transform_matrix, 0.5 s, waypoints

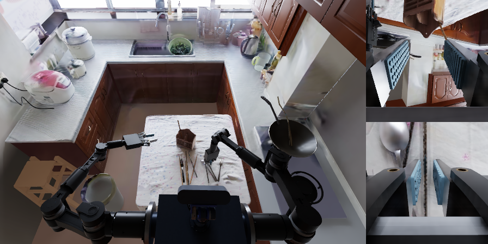R 505 -140 21, 0 0 -100, 37 -93 0, 15. L 580 271 259, 45 -82 -37, 86 51 -8, 42. Camera -127 60 1338, 62 1 -79, 1 -100 0
right matrix: 0.927 0.375 -0.003 0.505 0.375 -0.927 -0.005 -0.140 -0.005 0.003 -1.000 0.021; gripper: 0.015
left matrix: -0.252 0.858 0.447 0.580 0.279 0.507 -0.816 0.271 -0.927 -0.080 -0.367 0.259; gripper: 0.042

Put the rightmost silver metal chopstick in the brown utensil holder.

right matrix: 0.927 0.376 -0.007 0.505 0.376 -0.927 -0.010 -0.140 -0.011 0.006 -1.000 0.017; gripper: 0.016
left matrix: -0.252 0.857 0.449 0.579 0.279 0.509 -0.814 0.272 -0.927 -0.080 -0.367 0.259; gripper: 0.045
